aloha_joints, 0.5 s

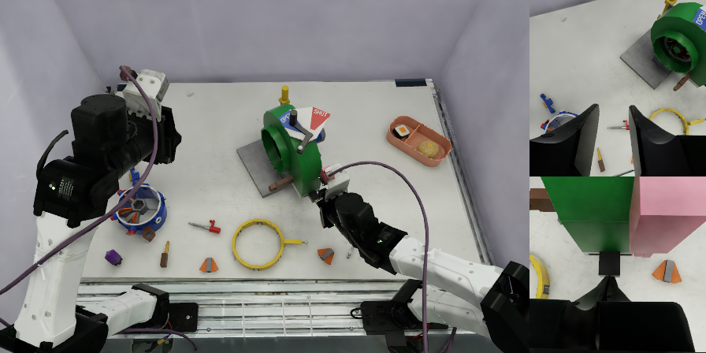R joints 44 61 24 12 17 8, 264 -106 115, 82 40 -41, 44 -90 0, 0. L joints -20 66 101 -61 -1 0, 268 213 404, 85 -29 -44, -32 -95 0, 31. Camera -165 18 971, 51 2 -86, -1 -100 -2
[-0.350, 1.156, 1.764, -1.069, -0.013, -0.004, 0.38, 0.764, 1.066, 0.426, 0.202, 0.288, 0.145, 0.00]

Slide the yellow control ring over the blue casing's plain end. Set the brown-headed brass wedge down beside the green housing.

[-0.256, 1.101, 1.500, -1.082, -0.006, 0.026, 0.38, 0.719, 0.837, 0.282, 0.120, 0.049, 0.059, 0.18]
